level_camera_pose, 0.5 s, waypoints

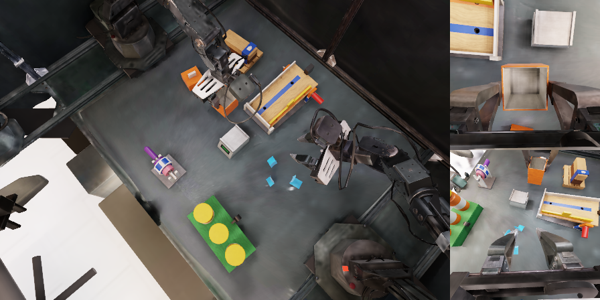R 179 657 208, -63 69 34, 49 2 87, 39. L -8 688 364, 17 97 -17, -69 -1 -72, 55. Camera 793, -1 96 29, 100 1 0
R545664302437569534549502587039 L498672341517597483431499428055

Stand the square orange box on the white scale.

R545664302437569534549502587040 L504671317517597481428499431014
